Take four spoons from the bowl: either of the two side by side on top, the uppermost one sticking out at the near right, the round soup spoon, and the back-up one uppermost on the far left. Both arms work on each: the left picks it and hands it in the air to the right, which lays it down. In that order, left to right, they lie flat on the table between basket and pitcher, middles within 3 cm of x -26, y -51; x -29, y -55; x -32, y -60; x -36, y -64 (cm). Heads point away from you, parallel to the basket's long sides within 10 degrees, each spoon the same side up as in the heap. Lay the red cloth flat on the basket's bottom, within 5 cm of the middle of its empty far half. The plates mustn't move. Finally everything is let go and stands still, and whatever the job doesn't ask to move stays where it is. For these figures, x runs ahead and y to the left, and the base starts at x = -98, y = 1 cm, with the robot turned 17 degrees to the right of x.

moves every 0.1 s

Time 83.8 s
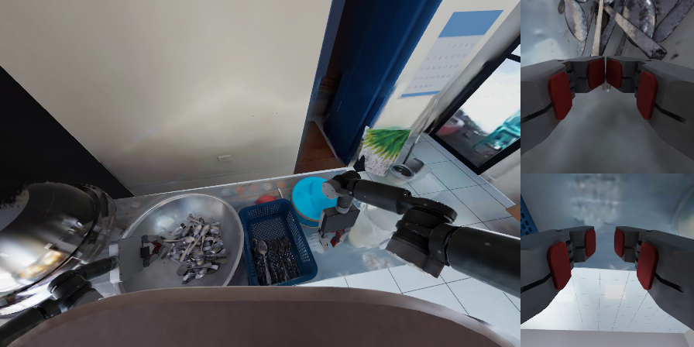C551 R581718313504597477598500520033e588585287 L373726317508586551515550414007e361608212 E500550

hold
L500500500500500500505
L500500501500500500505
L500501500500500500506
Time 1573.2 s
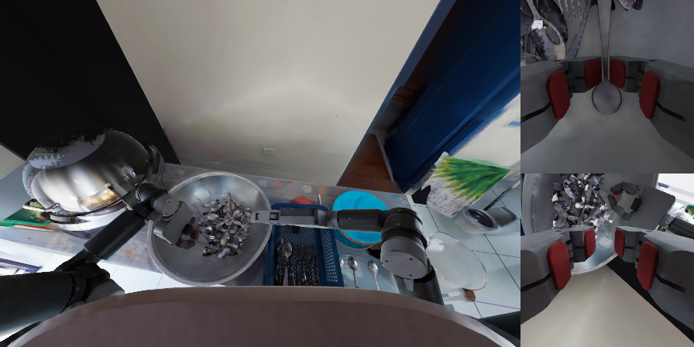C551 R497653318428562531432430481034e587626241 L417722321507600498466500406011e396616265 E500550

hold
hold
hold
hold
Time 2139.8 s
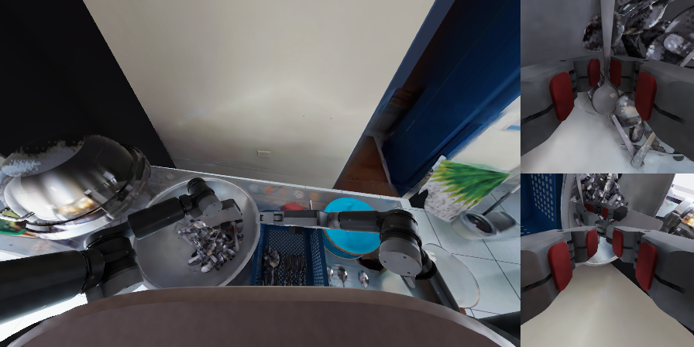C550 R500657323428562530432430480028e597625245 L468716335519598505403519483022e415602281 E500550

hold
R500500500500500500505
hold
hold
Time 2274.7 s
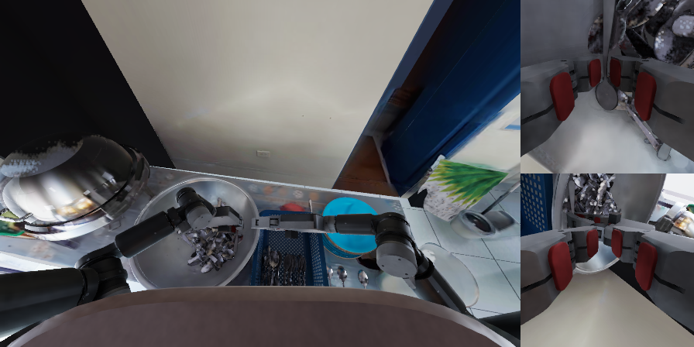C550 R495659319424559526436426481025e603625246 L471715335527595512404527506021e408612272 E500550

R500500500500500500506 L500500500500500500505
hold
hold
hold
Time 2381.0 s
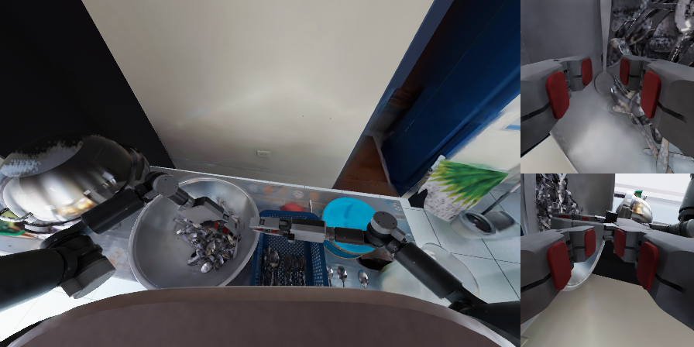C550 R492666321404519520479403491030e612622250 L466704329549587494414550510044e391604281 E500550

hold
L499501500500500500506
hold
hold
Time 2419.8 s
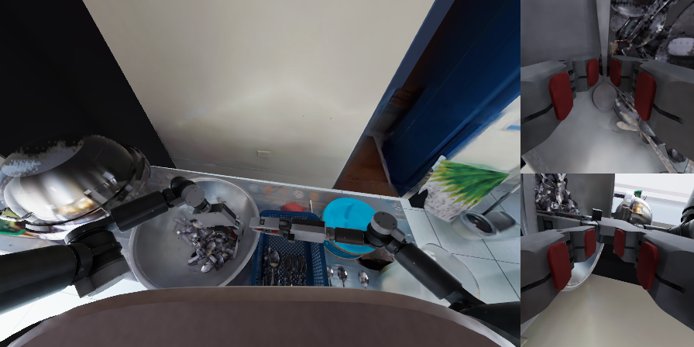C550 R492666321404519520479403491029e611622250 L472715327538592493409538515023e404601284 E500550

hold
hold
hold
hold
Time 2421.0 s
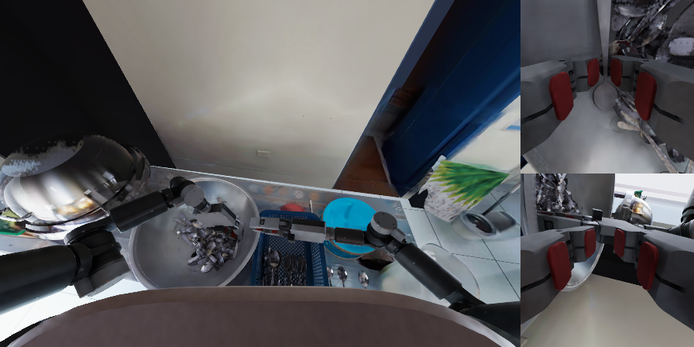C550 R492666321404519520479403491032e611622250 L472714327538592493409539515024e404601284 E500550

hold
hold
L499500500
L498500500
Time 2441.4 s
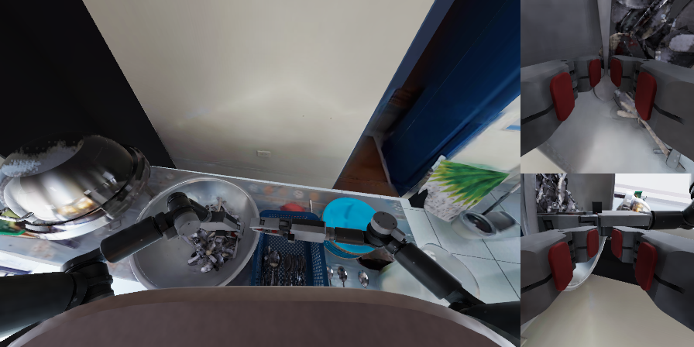C550 R492666321404519520479403491029e611622250 L472713329534593510407532516020e400614271 E500550

R500501500500500500505
hold
hold
hold
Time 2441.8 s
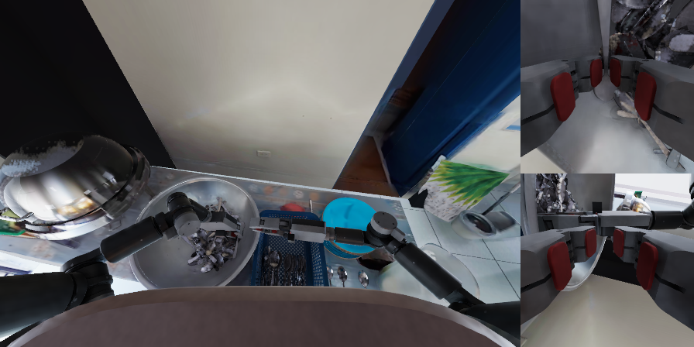C550 R492666321404519520479403491030e611622250 L472713329534593510407532516020e400614271 E500550

hold
hold
hold
R500500500500500500506
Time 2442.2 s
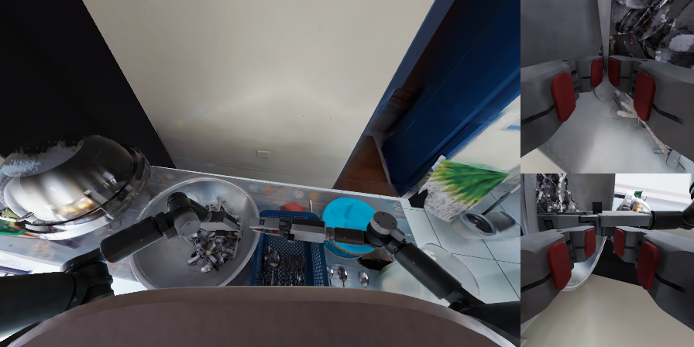C550 R492666321404519520479403491032e611622250 L472713329534593510407532516018e400614271 E500550

hold
hold
R500500500500500500506
hold
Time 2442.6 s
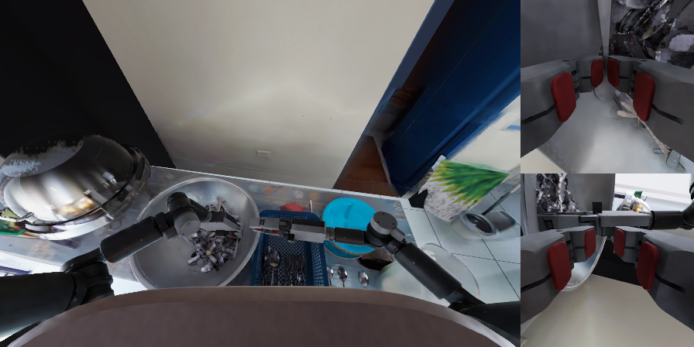C550 R492666321404519520479403491029e611622250 L472713329534593510407532516020e400614271 E500550

L500500500500500500505
hold
hold
hold
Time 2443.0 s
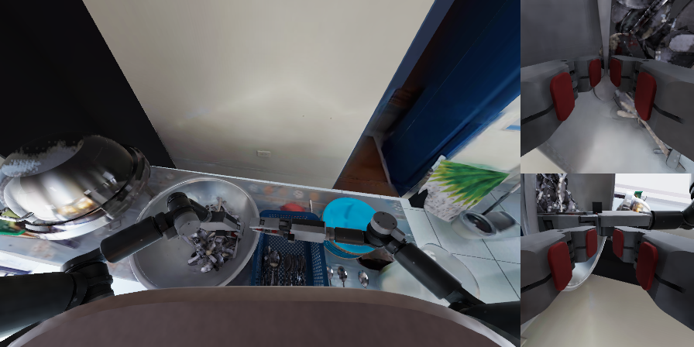C550 R492666321404519520479403491027e611622250 L472714329534593510407532516022e400614271 E500550

hold
R500500500500500500505
hold
L500501499500500501505
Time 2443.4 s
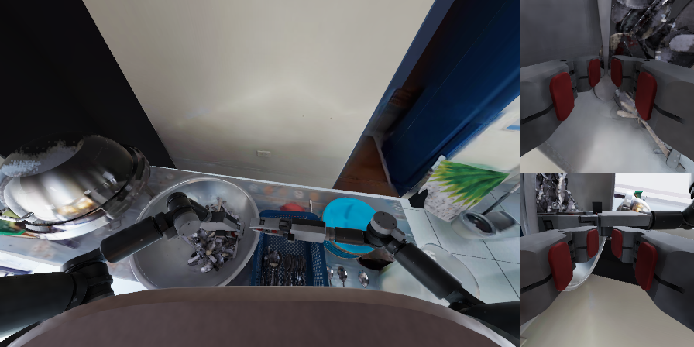C550 R492666321404519520479403491028e611622250 L472713329534593510407532516022e400614271 E500550

R500500500500500500505 L500501498
hold
L499501498499500500505
L499501498
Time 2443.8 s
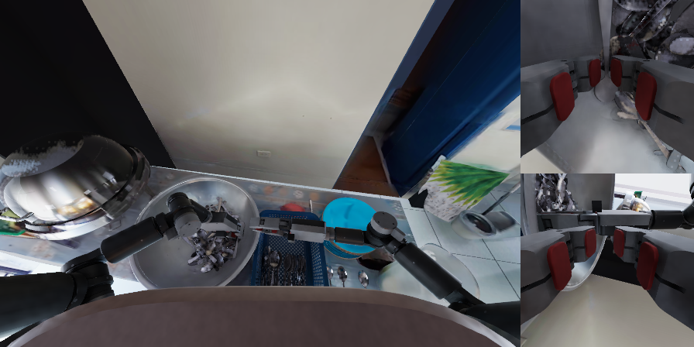C550 R492666321404519520479403491032e611622250 L472714328534594510407532516020e400614271 E500550

Le504504495
Le505504495
hold
hold
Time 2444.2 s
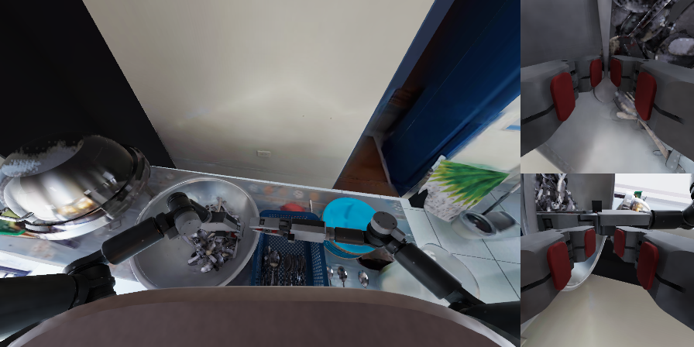C550 R492666321404519520479403491030e611622250 L472714328534594510407532516019e401614270 E500550

hold
hold
R500501500500500500505
hold
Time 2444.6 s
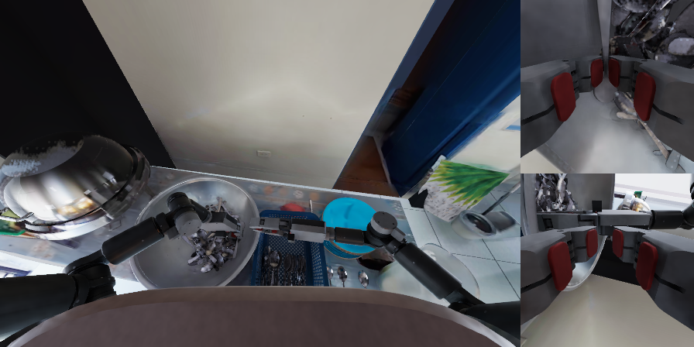C550 R492666321404519520479403491028e611622250 L472714328534594510407532516019e401614270 E500550

hold
R500500500500500500505
hold
hold
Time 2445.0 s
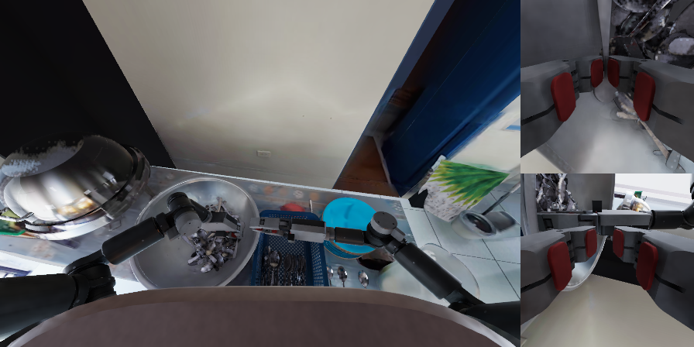C550 R492666321404519520479403491031e611622250 L472714328534594510407532516020e401614270 E500550

R500500500500500500505
hold
hold
R500501500500500500505
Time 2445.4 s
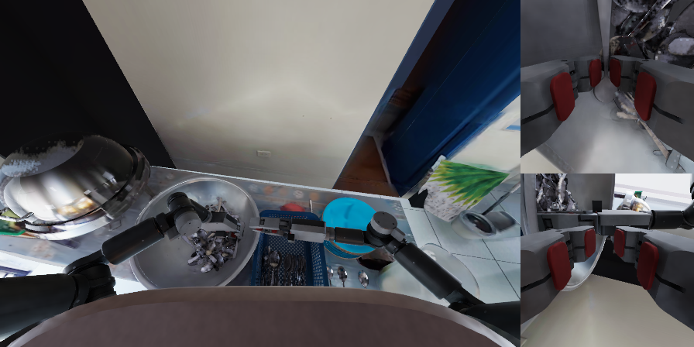C550 R492666321404519520479403491031e611622250 L472714328534594510407532516022e401615270 E500550

hold
hold
R500500500500500500506
L500500500500499500505
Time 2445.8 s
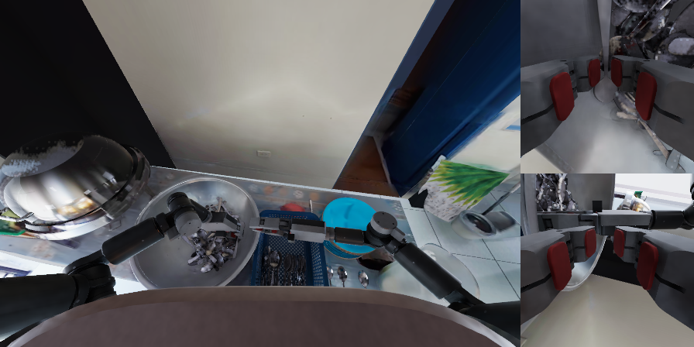C550 R492666321404519520479403491028e611622250 L472714328534594510407532516022e401615270 E500550

hold
R500500500500500500506
hold
hold
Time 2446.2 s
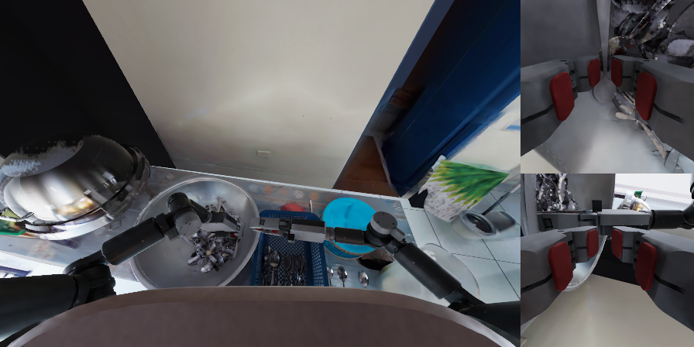C550 R492666321404519520479403491029e611622250 L472714328533594510406532515021e401615269 E500550

R500500500500500500505 L500501500501500500500
L500502500
L500502500500501500505
hold
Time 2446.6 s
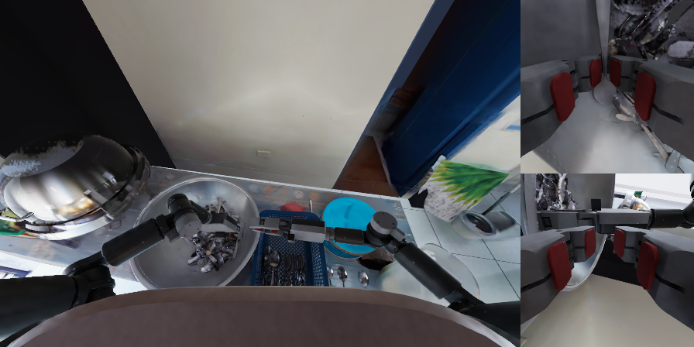C550 R492666321404519520479403491032e611622250 L472714328534594510407532516020e401615269 E500550

L501501501
hold
hold
L500501500
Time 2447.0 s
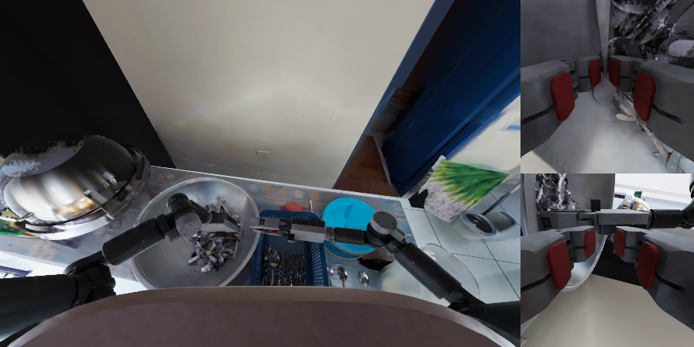C550 R492666321404519520479403491033e611622250 L472715328534594510407532516020e401615269 E500550

hold
L501501500
L501502500
L500500500
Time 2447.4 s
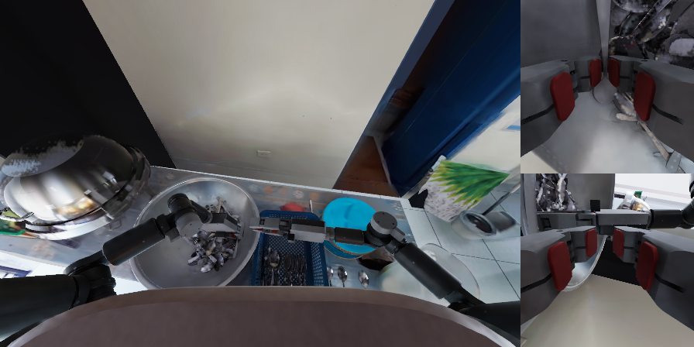C550 R492666321404519520479403491028e611622250 L472715328534594510407532516020e402615269 E500550

L500500500
hold
hold
hold
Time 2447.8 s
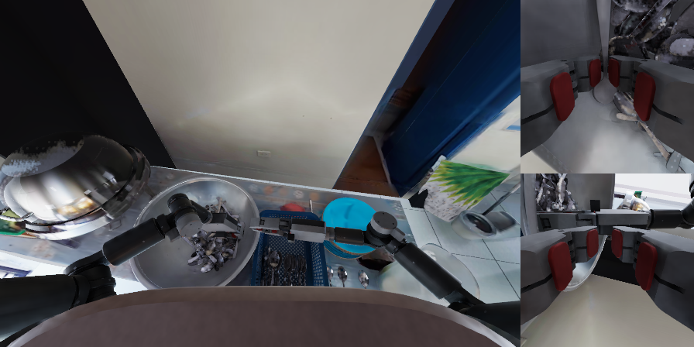C550 R492666321404519520479403491029e611622250 L472715328534594510407532516020e402615269 E500550

R500501500500500500505
hold
hold
R500500500500500500505
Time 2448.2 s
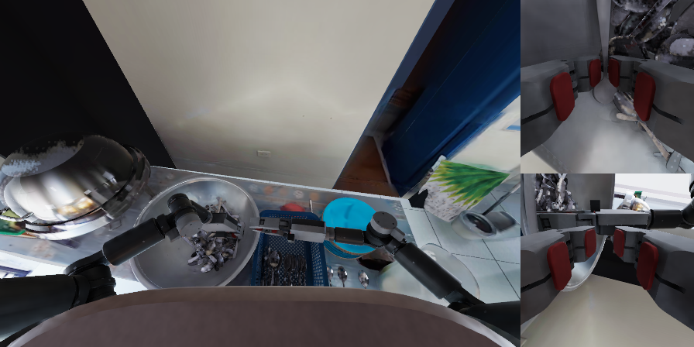C550 R492666321404519520479403491032e611622250 L472715328534594510407532516020e402615269 E500550

hold
hold
hold
hold
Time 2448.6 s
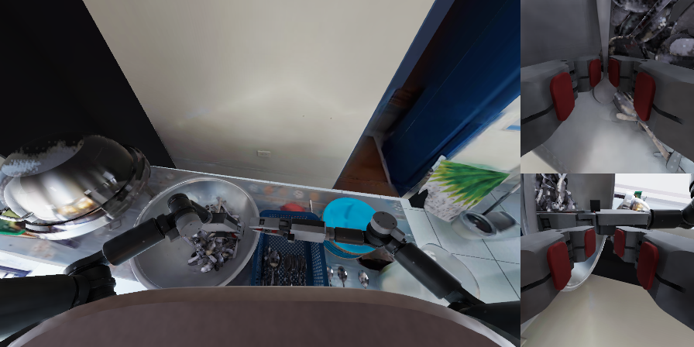C550 R492666321404519520479403491030e611622250 L472715328534594510407532516020e402615269 E500550

hold
hold
hold
hold
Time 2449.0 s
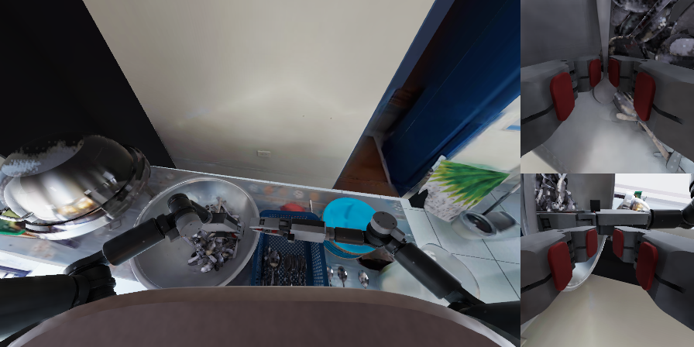C550 R492666321404519520479403491028e611622250 L472715328534594510407532516020e402615269 E500550

hold
R500500500500500500505
hold
hold
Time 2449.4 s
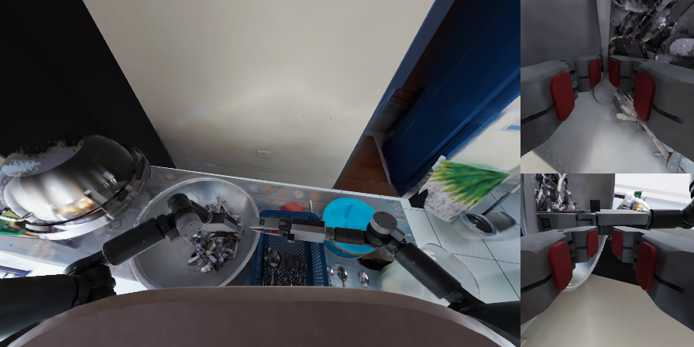C550 R492666321404519520479403491025e611622250 L472715328534594510407532516020e402615269 E500550

R501500500500500500506
hold
hold
R500501500500500500506
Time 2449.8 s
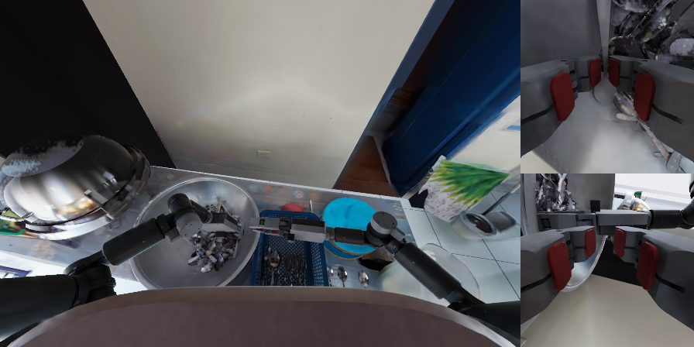C550 R492666321404519520479403491032e611622250 L472715328534594510407532516020e402615269 E500550

hold
hold
hold
R500500500500500500505
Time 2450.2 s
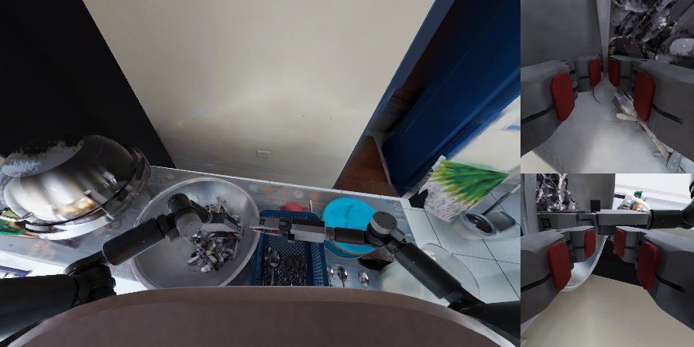C550 R492666321404519520479403491033e611622250 L472715328534594510407532516020e402615269 E500550

hold
hold
R500500500500500500506
hold
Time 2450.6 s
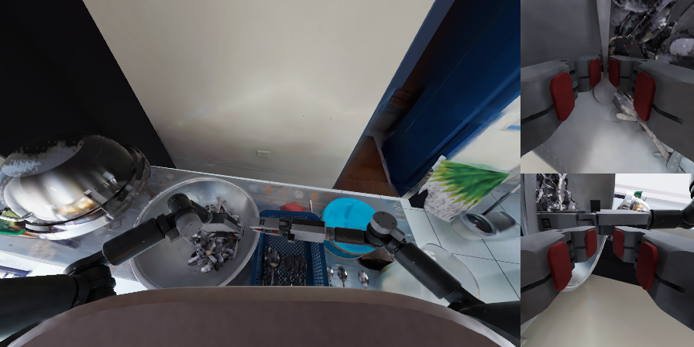C550 R492666321404519520479403491029e611622250 L472715328534594510407532516020e402615269 E500550

hold
R500500500500500500506
hold
hold
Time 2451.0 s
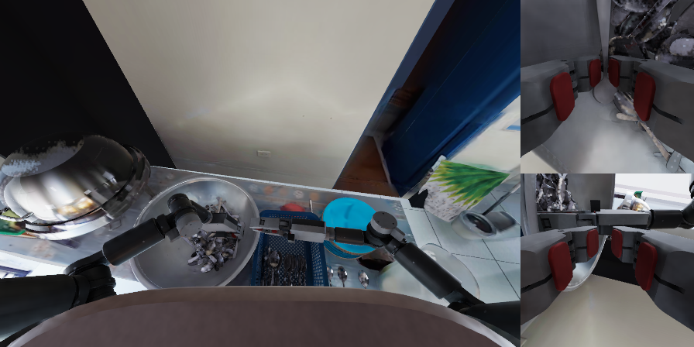C550 R492666321404519520479403491028e611622250 L472715328534594510407532516020e402615269 E500550

R500500500500500500507
hold
hold
R500501500499500500505
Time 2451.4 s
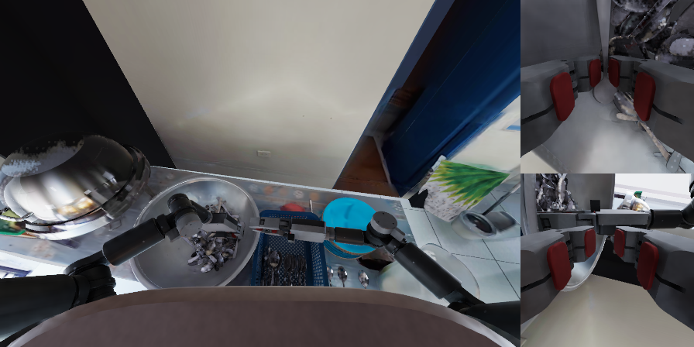C550 R492666321404519520479403491032e611622250 L472715328534594510407532516020e402615269 E500550

hold
hold
R500500500500500500505
hold
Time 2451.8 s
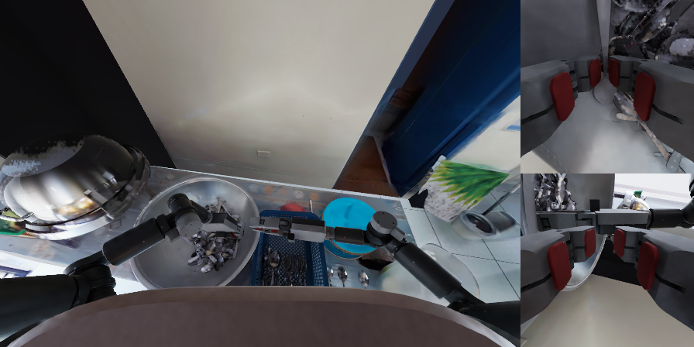C550 R492666322404519520479403491032e611622250 L472715328534594510407532516020e402615269 E500550

hold
hold
hold
hold
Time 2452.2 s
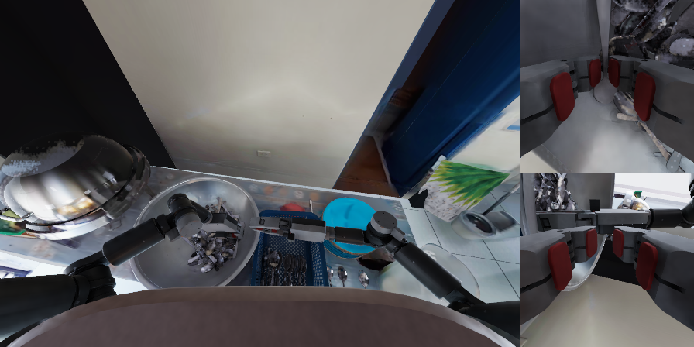C550 R492666322404519520479403491027e611622250 L472715328534594510407532516020e402615269 E500550

hold
R500500500500500500506
hold
hold
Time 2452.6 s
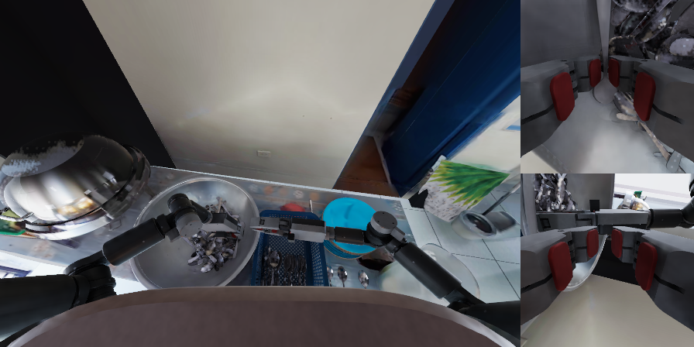C550 R492666321404519520479403491029e611622250 L472715328534594510407532516020e402615269 E500550

R500501500500500500507 L500499500
hold
hold
R500500500500500500506
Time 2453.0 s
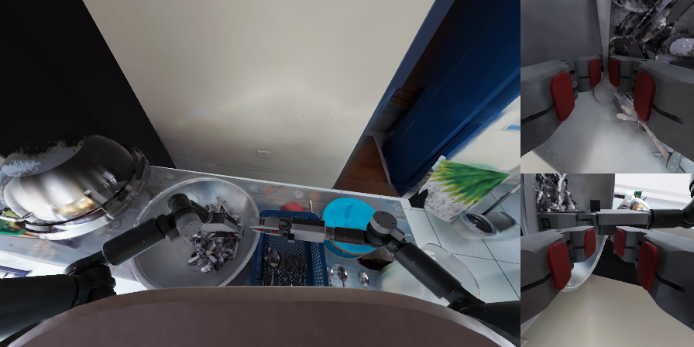C550 R492666321404519520479403491033e611622250 L472715328534594510407532516020e402615269 E500550

hold
hold
hold
hold
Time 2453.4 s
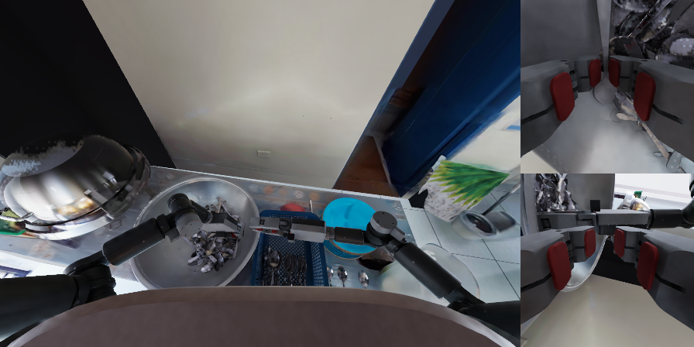C550 R492666321404519520479403491029e611622250 L472715328534594510407532516020e402615269 E500550

hold
hold
hold
hold
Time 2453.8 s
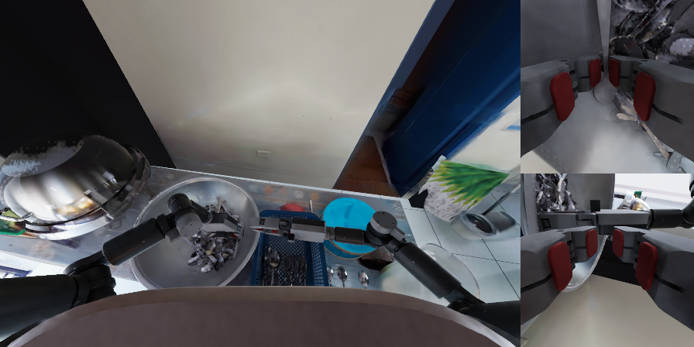C550 R492666321404519520479403491028e611622250 L472715328534594510407532516020e402615269 E500550

hold
R500500500500500500505
hold
hold
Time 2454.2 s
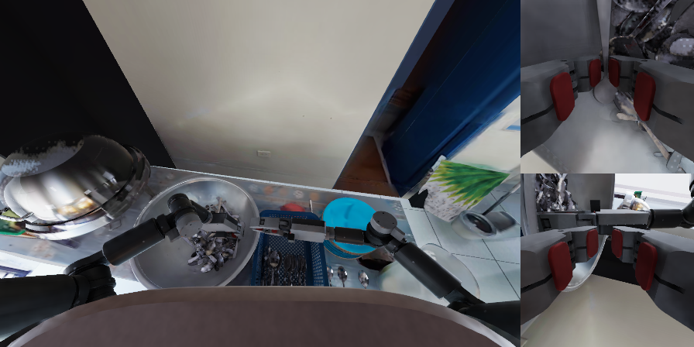C550 R492666321404519520479403491029e611622250 L472715328534594510407532516020e402615269 E500550

R500500500500500500506
hold
hold
R500500500500500500506
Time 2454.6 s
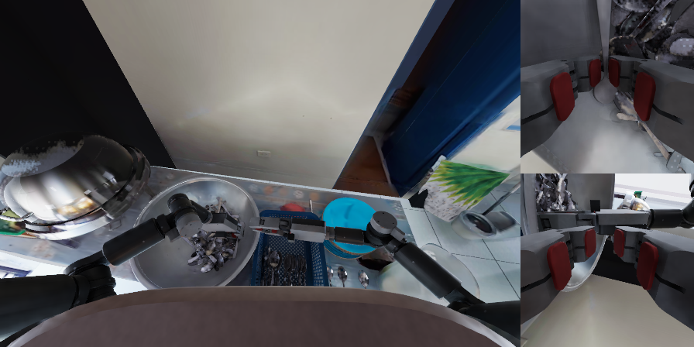C550 R492666321404519520479403491032e611622250 L472715328534594510407532516020e402615269 E500550

hold
hold
R500500500500500500505
hold
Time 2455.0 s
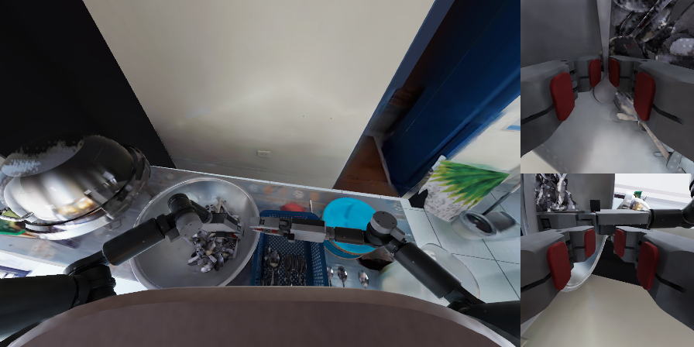C550 R492666321404519520479403491030e611622250 L472715328534594510407532516020e402615269 E500550

hold
hold
hold
hold
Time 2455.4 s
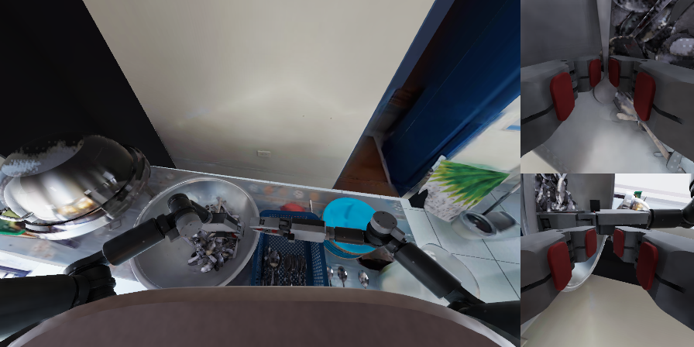C550 R492666321404519520479403491028e611622250 L472715328534594510407532516020e402615269 E500550

hold
R500500500500500500506
hold
hold
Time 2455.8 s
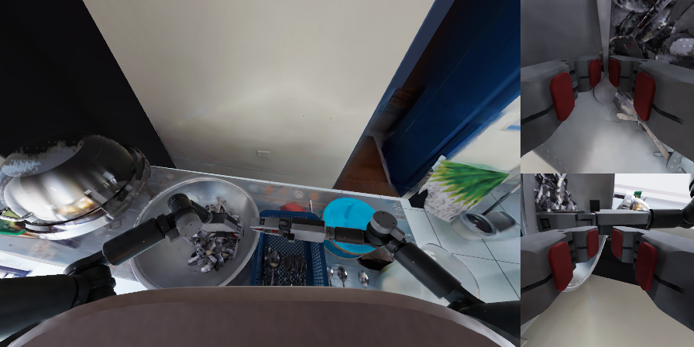C550 R492666321404519520479403491028e611622250 L472715328534594510407532516020e402615269 E500550

R500501500500500500506
hold
hold
R501500500500500500505
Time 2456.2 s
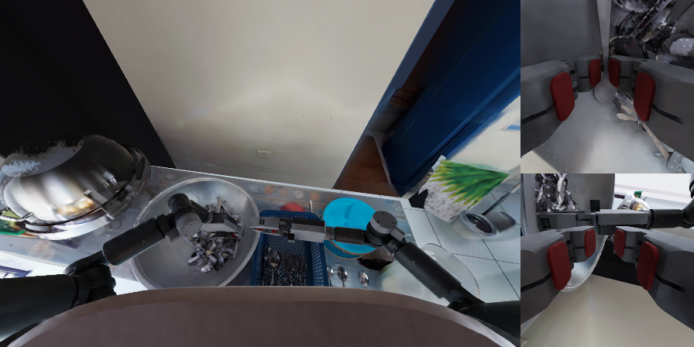C550 R492666321404519520479403491033e611622250 L472715328534594510407532516020e402615269 E500550

hold
hold
R500500500500500500505
hold
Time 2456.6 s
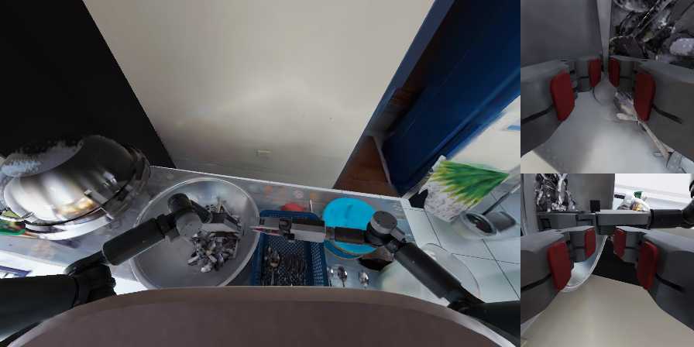C550 R492666321404519520479403491029e611622250 L472715328534594510407532516020e402615269 E500550

hold
hold
hold
L499500498497500498500
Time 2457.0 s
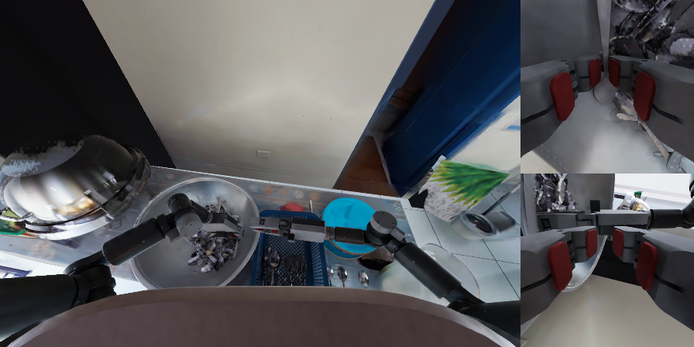C550 R492666321404519520479403491028e611622250 L472715328534593509407533516020e402614270 E500550

L499499497495501497500
R500501500500500500505 L499499499495501498500
L500499499496501498500
L500498498497501498500
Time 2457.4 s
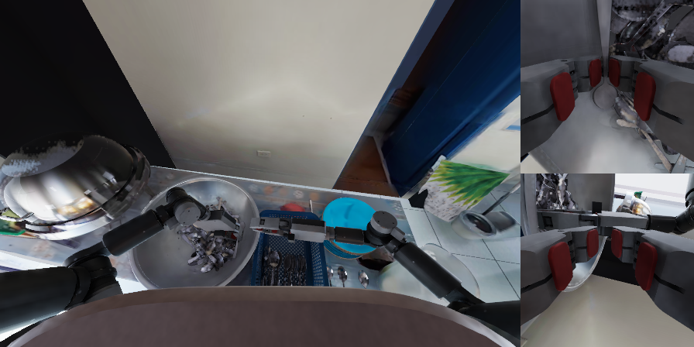C550 R492666321404519520479403491025e611622250 L472715326537593503408536515020e401612273 E500550

R500500500500500500507 L500498498497501498500
L500499499496502498500
L500499499496501498500
R500500500500500500506 L500498500497501498500
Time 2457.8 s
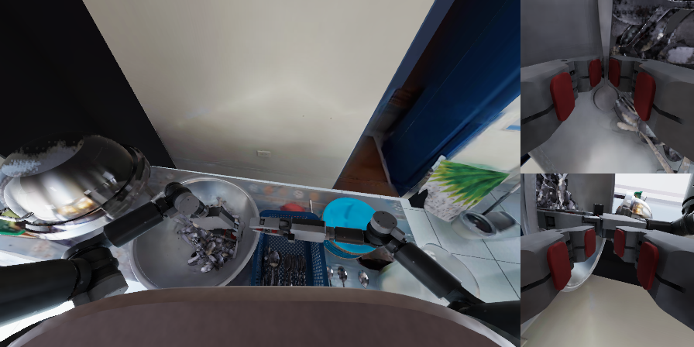C550 R492666321404519520479403491033e611622250 L472714325540592496410540515020e402609277 E500550

hold
L500499500498501499500
L500499498497501498500
L500498499497501498500
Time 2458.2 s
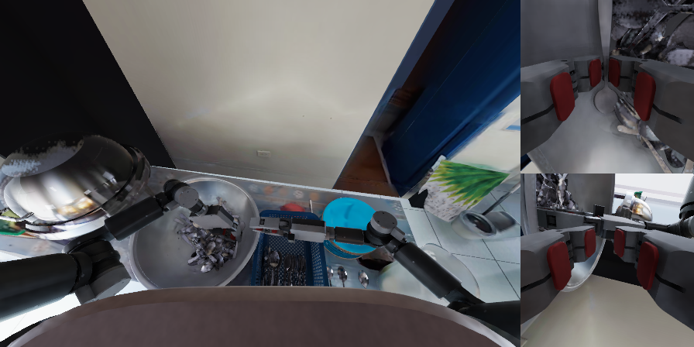C550 R492666321404519520479403491030e611622250 L471714324542590492411543515020e403606280 E500550

L500499498496501498500e501485515
L501498499496501498500e503483516
R500500500500500500505
hold
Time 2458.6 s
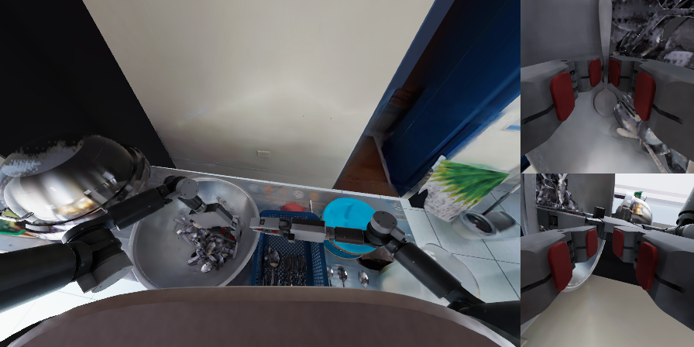C550 R492666321404519520479403491027e611622250 L471713324543589488412545514020e404601285 E500550

hold
R500501500500500500505
hold
hold
